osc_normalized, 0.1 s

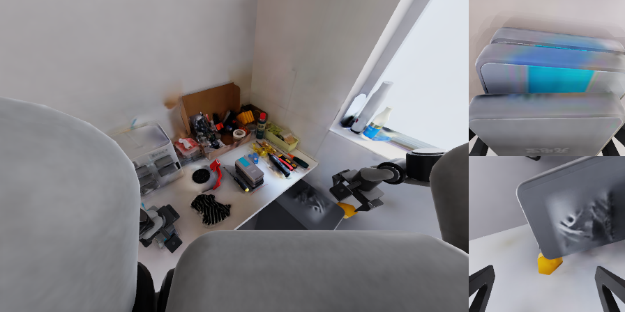R 329 -339 138, 0 0 -100, 94 34 0, 89. L 271 343 16, 19 23 -95, -77 64 0, 88. Base. Camera 64 59 620, 70 0 -71, 0 -100 0

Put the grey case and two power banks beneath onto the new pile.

[0.000, 0.000, 0.000, 0.000, 0.000, 0.000, -0.98, -0.018, -0.031, 0.014, -0.014, 0.015, -0.007, -0.99, 0.000, 0.000, 0.000]
